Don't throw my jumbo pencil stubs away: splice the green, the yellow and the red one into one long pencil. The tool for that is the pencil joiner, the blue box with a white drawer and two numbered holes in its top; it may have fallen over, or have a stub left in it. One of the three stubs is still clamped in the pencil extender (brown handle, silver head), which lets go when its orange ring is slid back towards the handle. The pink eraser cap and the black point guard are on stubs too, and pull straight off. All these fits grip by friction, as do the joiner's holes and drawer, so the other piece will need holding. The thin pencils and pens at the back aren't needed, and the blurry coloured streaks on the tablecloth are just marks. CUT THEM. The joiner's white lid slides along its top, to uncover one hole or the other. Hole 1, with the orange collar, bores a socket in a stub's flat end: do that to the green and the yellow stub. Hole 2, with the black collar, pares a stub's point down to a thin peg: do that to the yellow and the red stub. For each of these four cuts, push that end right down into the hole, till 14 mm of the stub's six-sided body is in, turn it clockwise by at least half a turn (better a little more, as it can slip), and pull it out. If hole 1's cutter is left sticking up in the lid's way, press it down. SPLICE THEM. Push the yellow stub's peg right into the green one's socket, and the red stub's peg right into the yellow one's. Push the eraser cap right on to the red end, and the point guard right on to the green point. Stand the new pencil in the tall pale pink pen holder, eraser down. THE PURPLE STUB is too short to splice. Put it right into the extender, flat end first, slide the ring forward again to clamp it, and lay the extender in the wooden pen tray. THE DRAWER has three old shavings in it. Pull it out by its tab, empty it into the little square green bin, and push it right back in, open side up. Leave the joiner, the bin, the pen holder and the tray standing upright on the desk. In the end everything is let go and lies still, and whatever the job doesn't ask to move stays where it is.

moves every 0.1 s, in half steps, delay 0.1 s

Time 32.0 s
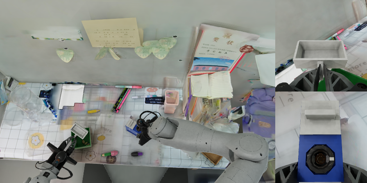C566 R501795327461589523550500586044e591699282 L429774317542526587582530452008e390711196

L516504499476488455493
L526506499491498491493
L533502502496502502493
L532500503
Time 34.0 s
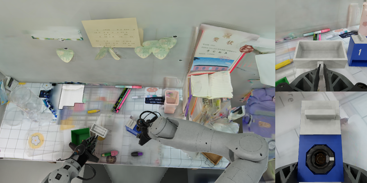C566 R501795327461589523550500586044e591699282 L453778317543539582589500454008e391718200

L532504501497500500493
L532506501496502502493
L529504501
L526508502499500502493
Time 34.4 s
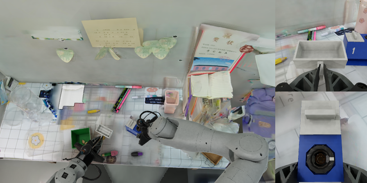C566 R501795327461589523550500586044e591699282 L459780317543542580588500453008e393722201

L526512499496500502493
L528512498496502502493
L527512500
L526512499496500502493
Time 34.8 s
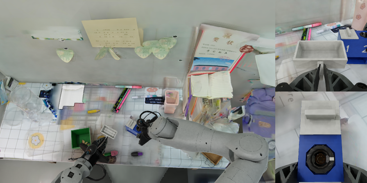C566 R501795327461589523550500586044e591699282 L464783317543544579588500452008e395725203

L524516498
L523508499499502502493
L521514498496502502493
L522518496
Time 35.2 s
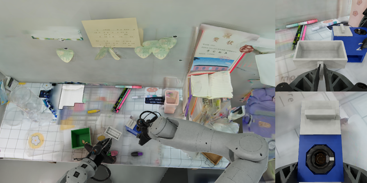C566 R501795327461589523550500586044e591699282 L469786316543547577588500452008e397729203

L524520495497500500493
L522520494496502502493
L522520496
L522518496498500503493
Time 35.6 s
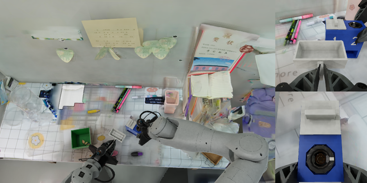C566 R501795327461589523550500586044e591699282 L473790315543549576587499451008e400732204

L522520496496500502493
L522518496496502502493
L521520495
L521518495496500502493
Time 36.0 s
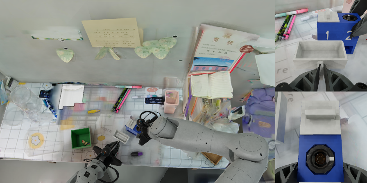C566 R501795327461589523550500586044e591699282 L477794314543552574587500450008e403735205

L519518494
L517514497
L517514497499502502493
L514512498
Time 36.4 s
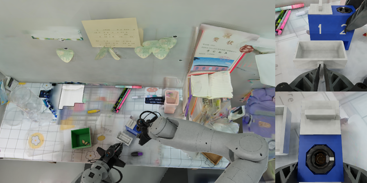C566 R501795327461589523550500586044e591699282 L481797312542554573587499450008e405737206

L513512499497500500493
L511512498
L511508498499500502493
L507506497
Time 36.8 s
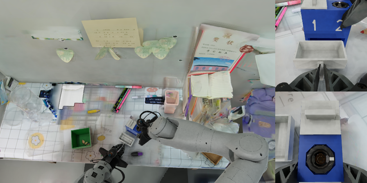C566 R501795327461589523550500586044e591699282 L483799312542555572587499450008e407738206

L506506502
L506508505
L506506505
L506506505499502502493
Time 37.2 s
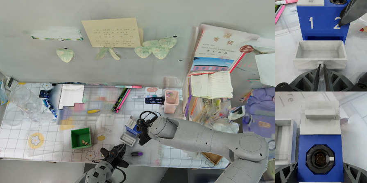C566 R501795327461589523550500586044e591699282 L484801312542556572587499450008e408739207

L506506505
L508506503
L508508503
L508508503
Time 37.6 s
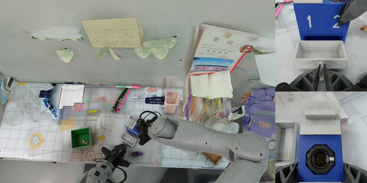C566 R501795327461589523550500586044e591699282 L485802313542556571586499450008e409740208

L508506506
L509504504
L508504503
L508506503
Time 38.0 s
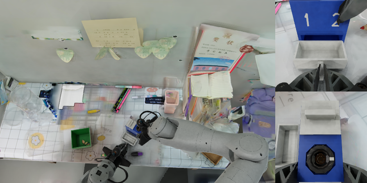C566 R501795327461589523550500586044e591699282 L486803313542556571586499450008e410741209

L503504502
hold
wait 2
L504500505
L507500510503500500493
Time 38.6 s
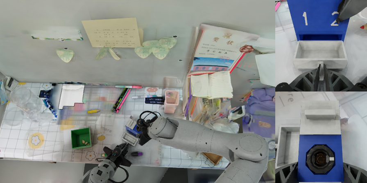C566 R501795327461589523550500586044e591699282 L487804314542556571586499449008e411742209

L509500511
L507500510
L507500510
L507500510
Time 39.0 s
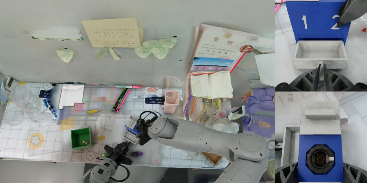C566 R501795327461589523550500586044e591699282 L488804316542555572586500450008e412743210

L509500511
L509500514
L509500514
L509500514
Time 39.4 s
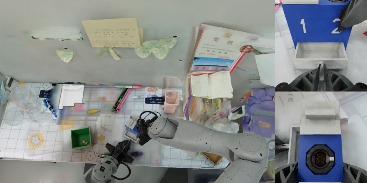C566 R501795327461589523550500586044e591699282 L490804318542555572586500450008e414745212

L507500510
L507500510
L506500509
L506500509
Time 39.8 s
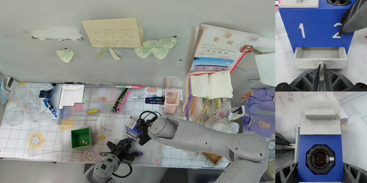C566 R501795327461589523550500586044e591699282 L491804321542555572586500450008e415746214

L505500506
L505500506
L505500506
L506500509
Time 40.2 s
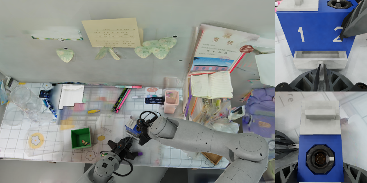C566 R501795327461589523550500586044e591699282 L492804322542555572586500450008e416747215

L506500509
L506500509
L505500506
L505500506
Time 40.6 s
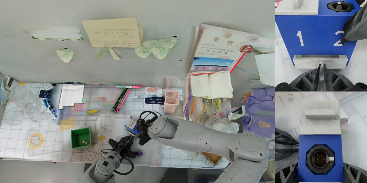C566 R501795327461589523550500586044e591699282 L493804324542555572586500450008e417748216

L505500506
L505500506
L504500508
L503500507
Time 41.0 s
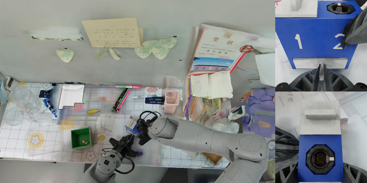C566 R501795327461589523550500586044e591699282 L494804325542555572586500449008e418748217

hold
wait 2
L500500503
L502500504
hold
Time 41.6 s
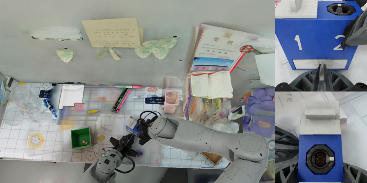C566 R501795327461589523550500586044e591699282 L494804325542555572586500449008e418748217

hold
R497500498
R497500498
R497500498
R498502496
R498500496
R497500498
R497500498
R497500498
R498500496
R498500496
R497500498
R497500498
R497500498
R498500496
R498500496
R497500498 L500500500501500498514
R497500498 L500500500501500498509
L500500500500500500506
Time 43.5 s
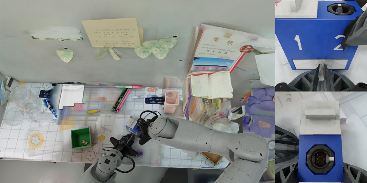C566 R501795327461589523551500586044e591699282 L494804326542555572586500449013e418749218

hold
hold
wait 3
L496490492
L492482484
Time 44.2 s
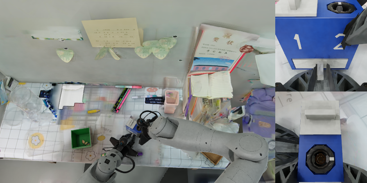C566 R501795327461589523550500586044e591699282 L494804325542555572586500449017e418748217

L485482479
R503502502 L485486477
R505502506 L485490477
R505500506 L490486483
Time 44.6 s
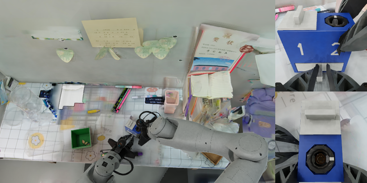C566 R500795326460589522550501587044e590699283 L492799322543554572586500449017e415746214

R505500506 L491480491
R505498506503498500490 L495476494497502500500
R505498506 L494476495
R507498507 L495478496499504502500
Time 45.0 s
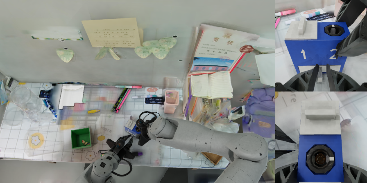C566 R500795326460589522549501587044e590699283 L491794321543555572586500449017e413745213

R507496507 L497480498499510502500
R507496507 L494478501496516502500
R507496510501500498490 L491474509498518503500
R507496510 L493480510500512503500
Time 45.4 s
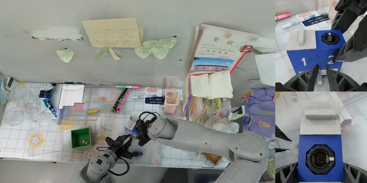C566 R500795325460589521548501588044e591699282 L491790321549557567581499442017e409743215

R508496513 L493482510499514502500
R506496509503498500490 L495478506496520502500
R506494509 L488472513499520504500
R506496512 L492480511499514504500
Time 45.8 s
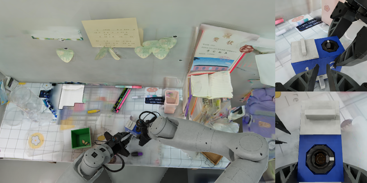C566 R500795325460589520547501588044e591698283 L491785322556558559573499432017e404741221

R508496513503498500490 L492482511499518504500
R508498513503494500490 L495478511499526502500
R508498513503494500490 L485482517500524503500
R508498513503494500490 L484484518500524503500
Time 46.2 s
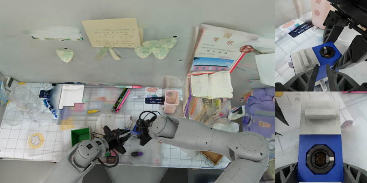C566 R500795326459589519544501590044e591698283 L491781323564559549562499421017e398738229

R505496514503492500490 L488486516499528502500
R507496515503490500490 L486486519500530500500
R507498515503490500490 L486488519500532500500
R508498513503490500490 L485492521500532500500
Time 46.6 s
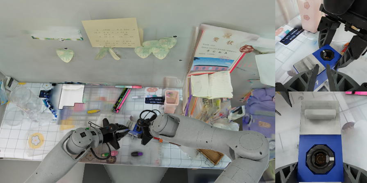C566 R501795326457589516537501593044e590696284 L490777325574559534543498410017e393734239

R508498513503490500490 L485492524502532501500
R507498515503492500490 L486496522502530501500
R507498515503492500490 L489496522501528498500
R505498514503490500490 L489502522501532496500
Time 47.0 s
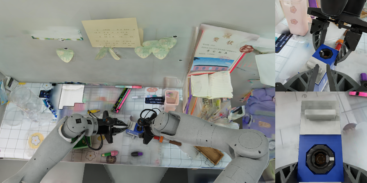C566 R501795326456589513530501595044e589695284 L488776327580558515520498402017e393731251

R507498515503490500490 L491504523501534496500
R505498514 L491508523502528497500
R506500512 L493510520502524494500
R505500511 L494514515501520496500
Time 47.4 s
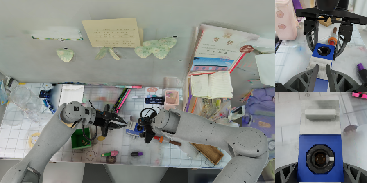C566 R501795327455589510524501597044e589694285 L487777330584555497497499400017e397731261

R505500511 L496510512500512497500
R503500510 L499508509500510497500
R503500507 L498510506500512497500
R504500508 L500512507500512497500
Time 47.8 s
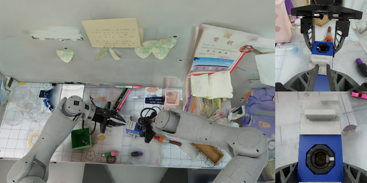C566 R502795327455589510524501597044e589694285 L486779332584552488486499401017e402731267

R504500508 L500510507501510496500e510488527
R504500508 L499508504500506497500e502484521
R504500508 L496508505
R504500508 L499508504500502500500
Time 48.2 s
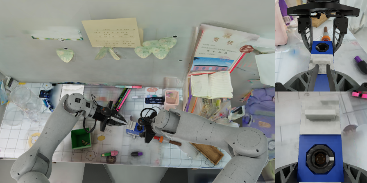C566 R502795327455589510524501597044e589694285 L486780332585550482479500402017e404730272

R503500507 L503508500
R502500504 L506508499
L504510498500502500500e499490512
L506512499e499488514
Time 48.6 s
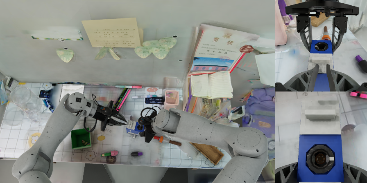C566 R502795328455589511525500597044e589694285 L488781332585550481478500402017e405729273

R500500503 L502510501499502502500
R500502503 L500508503
L504508501500502500500
L501506498
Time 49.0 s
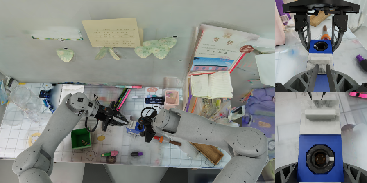C566 R502795328455589511525500597044e589694285 L489783332584550480476500403017e406728275

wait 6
L502502501
L506502499
L510500500
L513498499500502500500
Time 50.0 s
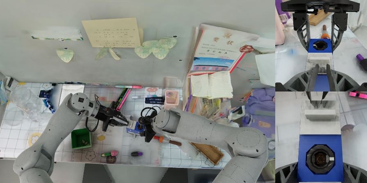C566 R502796328455589511525500597044e588694285 L489784332584550479476500403017e406728275

L511498498
L510498500e497488510
L508500499e496488509
L507500500
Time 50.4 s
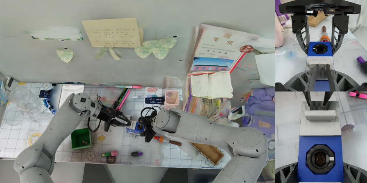C566 R502796328455589511525500597044e588694285 L491784332584550479475500403017e407728276

L510496500
L508496499
L511496498
L512498497
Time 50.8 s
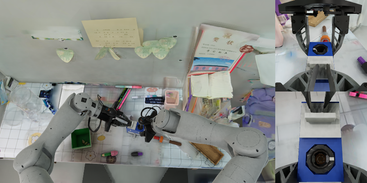C566 R502796328455589511525500597044e588694286 L492784332584550479475500403017e406727277

L515498496
L515500496e500492507
L512500497e499490509
L507498497
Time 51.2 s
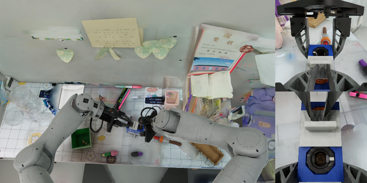C566 R502796328455589511525500597044e588694286 L494784331584550479475500403017e406727277

L507496500
L511496498
L513496499
L511498498
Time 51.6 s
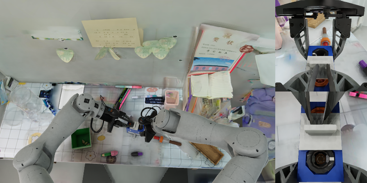C566 R502796328455589511525500597044e588694286 L495784331584550479475500403017e406726278

L511498498
L512498497
L515498496
L515498496
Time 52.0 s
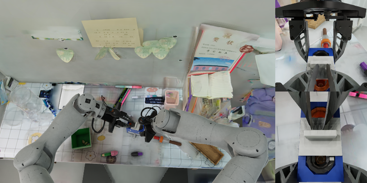C566 R502796328455589511525500597044e588694286 L496784331584550479475500403017e407726278

L510498497
L510498497
L512500497
L515500496
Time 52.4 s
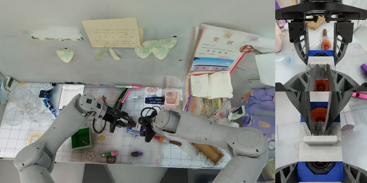C566 R502796328455589511525500597044e588694286 L498783331584550479475500403017e407727278

L515500493
L511500495
L511500495
L514500495
